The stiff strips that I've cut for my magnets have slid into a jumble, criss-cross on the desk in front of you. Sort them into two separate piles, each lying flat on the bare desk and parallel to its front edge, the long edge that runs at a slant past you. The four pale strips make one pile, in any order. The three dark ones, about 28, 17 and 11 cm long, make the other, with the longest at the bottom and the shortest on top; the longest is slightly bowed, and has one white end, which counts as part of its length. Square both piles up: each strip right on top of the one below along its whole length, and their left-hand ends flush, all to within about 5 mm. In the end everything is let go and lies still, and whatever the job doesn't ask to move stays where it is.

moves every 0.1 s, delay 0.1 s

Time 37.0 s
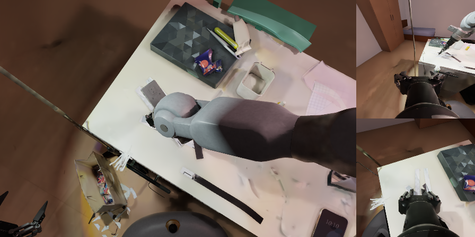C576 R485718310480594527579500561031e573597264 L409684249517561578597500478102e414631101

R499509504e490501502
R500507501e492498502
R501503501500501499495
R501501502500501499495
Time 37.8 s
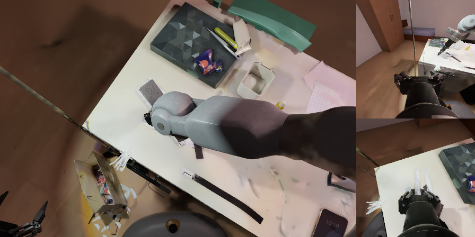C576 R484721311480594527580499560024e569598265 L409684249517561578597500478102e414631101

R501501500500500500495
R501501499500500500495
R500496499500500500495
R500492499500500500495
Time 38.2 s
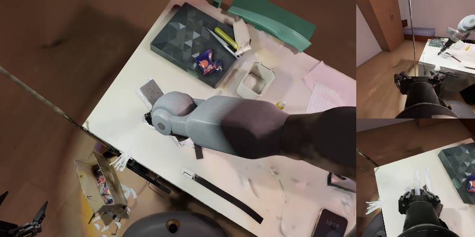C576 R484721311480594527580499560021e569598265 L409684249517561578597500478102e414631101

R500486501500500500508
R500482503
R498486503
R498493502
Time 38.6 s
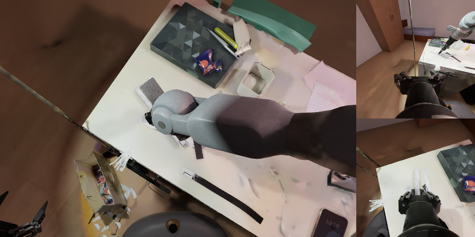C576 R485717311480594527580499560021e570595265 L409684249517561578597500478102e414631101

R498498501
R499498501
R499498501
R499498501
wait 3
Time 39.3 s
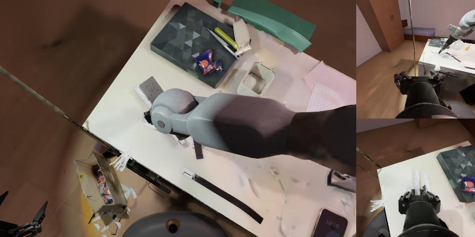C576 R484716311480594527580499560021e571594264 L409684249517561578597500478102e414631101

hold
R511498495
R521496489500499500500
R537496482501496500500
R546496475500494500500
R555499469499492500500
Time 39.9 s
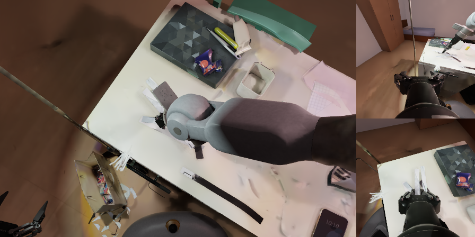C576 R494714307479594528578499563021e581591262 L409684249517561578597500478102e414631101

R557500467500491500500
R560502465500491500500
R559502465499490501500e546480468
R560501466499490501500e544481465
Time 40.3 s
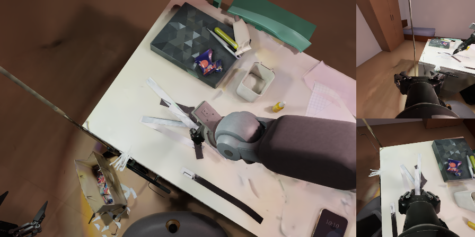C576 R514714297476594526570498572021e599586253 L409684249517561578597500478102e414631101

R561501467500491500500
R560502466500492500500
R559502466499492501500
R552505471499495501500
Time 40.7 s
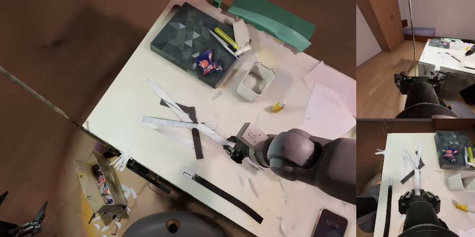C576 R541714283471593522557498582021e617579236 L409684249517561578597500478102e414631101

R545508476500498500500
R530509482
R521509487
R510505494e506505490
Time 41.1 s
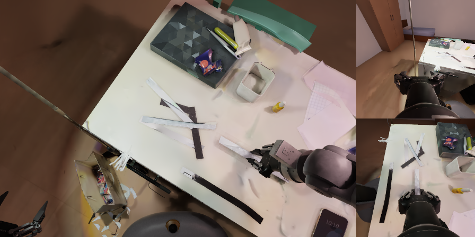C576 R556717275470593521554498584021e626578224 L409684249517561578597500478102e414631101

R505503497e504504494
hold
hold
hold
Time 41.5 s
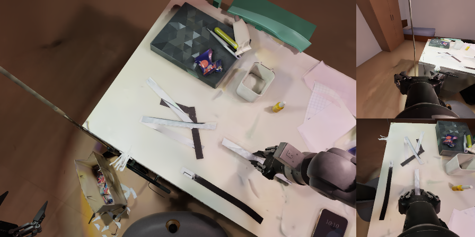C576 R558717274470593521554499584021e628579222 L409684249517561578597500478102e414631101

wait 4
R502503499
R504505498
R505507497499499500500
R504508497
